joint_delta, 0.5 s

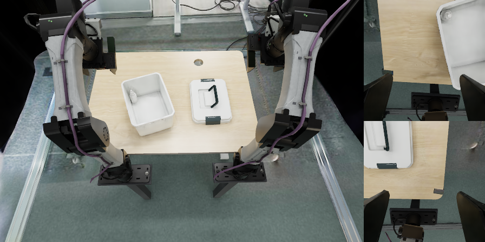R joints -11 86 110 -86 -6 -10, 280 -275 307, 47 1 -88, 0 -100 -1, 87. L joints 9 86 107 -84 2 6, 286 274 299, 47 3 -88, 5 -100 -1, 87. Camera -199 8 838, 47 -1 -88, -2 -100 0

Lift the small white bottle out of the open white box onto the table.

L264399168846177170473
